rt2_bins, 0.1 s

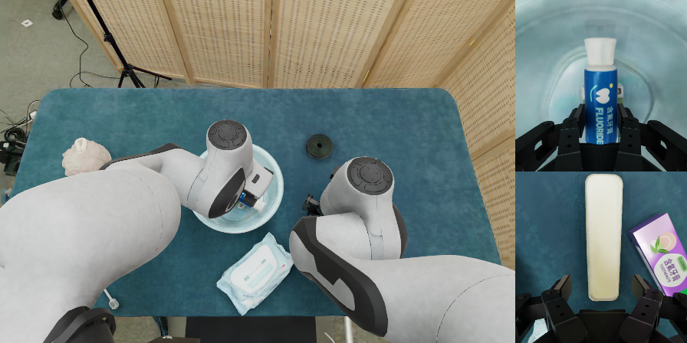R 413 -174 94, 0 0 -100, -44 -90 0, 70. L 489 56 54, -1 0 -100, -88 48 1, 35. Camera 240 -12 856, 36 2 -93, 6 -100 0

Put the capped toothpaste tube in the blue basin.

0 128 128 128 128 128 128 44 128 128 128 129 127 128 86
